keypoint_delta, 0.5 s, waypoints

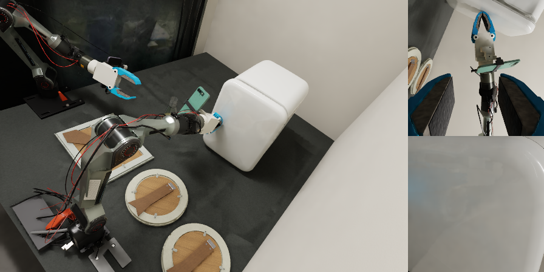R 245 666 762, 56 50 66, 34 -87 37, 0. L -118 636 824, 90 1 -44, 20 -91 37, 49. Camera 863, 19 69 70, 96 -27 0

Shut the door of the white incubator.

R508505508502499498502499498 L500500500501496502499504499
